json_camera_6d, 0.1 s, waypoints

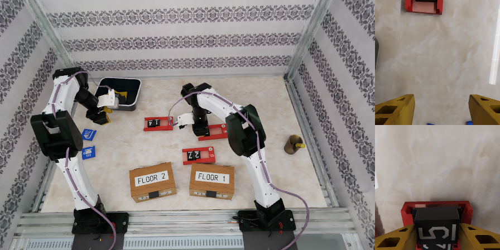R 54 21 1012, 4 56 83, -11 -82 56, 34. L -334 -37 953, 40 49 77, 11 81 -57, 46. Camera 893, -3 -56 -83
{"right": {"position": [0.054, 0.021, 1.012], "rotation": [-0.993, 0.114, -0.026, -0.109, -0.822, 0.559], "gripper": 0.034}, "left": {"position": [-0.334, -0.037, 0.953], "rotation": [0.909, -0.314, -0.274, 0.109, 0.814, -0.571], "gripper": 0.046}}

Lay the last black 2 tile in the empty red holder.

{"right": {"position": [0.054, 0.020, 1.014], "rotation": [-0.993, 0.111, -0.029, -0.108, -0.828, 0.550], "gripper": 0.027}, "left": {"position": [-0.334, -0.037, 0.952], "rotation": [0.913, -0.303, -0.273, 0.102, 0.818, -0.566], "gripper": 0.047}}
